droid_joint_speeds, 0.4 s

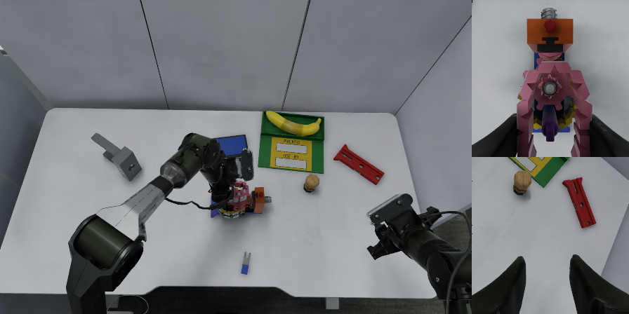R joints 3 51 -48 0 54 -36, 238 -294 267, 61 4 -79, 50 -80 34, 34. L joints -30 114 -92 -14 65 61, 343 39 136, -1 -26 -97, -100 -5 3, 51. Camera 17 27 952, 46 0 -89, 3 -100 2

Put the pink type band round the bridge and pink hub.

[0.00, 0.00, 0.00, 0.00, 0.00, 0.00, 0.66, 0.00, 0.01, 0.01, 0.00, -0.02, 0.00, 0.50]
